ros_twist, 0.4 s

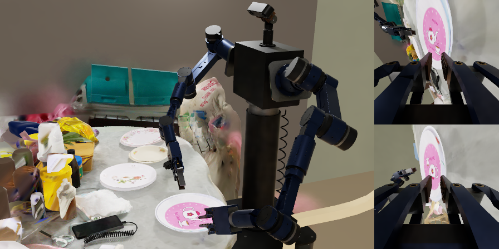R 448 279 67, 9 88 -47, -6 -46 -88, 16. L 473 563 79, 19 -84 -50, 5 52 -85, 17. Camera 935 1678 851, -32 -88 -34, -94 34 0

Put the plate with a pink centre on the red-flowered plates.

right_twist: {linear: {x: 0.001, y: 0.009, z: -0.003}, angular: {x: 0.00, y: 0.00, z: 0.00}}
right_gripper: {position: 0.017}
left_twist: {linear: {x: -0.002, y: -0.002, z: -0.008}, angular: {x: 0.00, y: 0.00, z: 0.00}}
left_gripper: {position: 0.019}
